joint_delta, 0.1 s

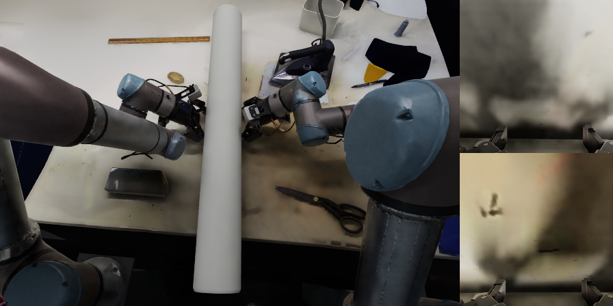R joints 102 -51 108 -154 -46 -78, 529 51 6, -5 70 -71, -100 -7 1, 88. L joints 68 -53 121 -181 -128 56, 524 137 6, 5 -70 -72, 100 8 -1, 88. Camera 73 -1 773, 42 8 -90, 9 -99 -5

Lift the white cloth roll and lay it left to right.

R498489505500518501500 L502492499494479499500
